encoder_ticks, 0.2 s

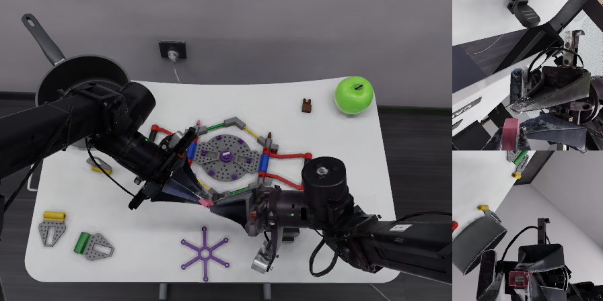R joints 32 94 26 41 -47 -151, 238 -14 154, 13 94 -31, -58 32 74, 18. L joints -25 114 76 -56 63 -39, 252 19 159, -43 -80 -43, 51 -60 62, 9. Camera 19 -13 841, 42 -2 -91, 0 -100 2
2408,3113,2341,2519,1511,333,18,1766,3347,2914,1409,2759,1603,9

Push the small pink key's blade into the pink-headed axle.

2388,3089,2328,2493,1491,317,18,1768,3348,2914,1407,2758,1609,0
